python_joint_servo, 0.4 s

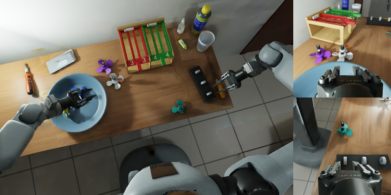R joints -129 -23 59 84 42 25 -64, 370 -357 96, -12 56 -82, 97 23 1, 33. L joints 151 15 -75 -92 -65 -11 36, 472 243 90, 35 -74 -57, -91 -42 0, 35. Camera 160 34 1109, 22 -4 -97, -19 -98 0
right.servo_j([-2.252, -0.397, 1.022, 1.469, 0.729, 0.438, -1.115])
right.gripper.move(0.033)
left.servo_j([2.631, 0.254, -1.303, -1.604, -1.132, -0.187, 0.621])
left.gripper.move(0.035)

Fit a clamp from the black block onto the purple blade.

right.servo_j([-2.338, -0.428, 1.021, 1.498, 0.699, 0.434, -0.992])
right.gripper.move(0.034)
left.gripper.move(0.036)
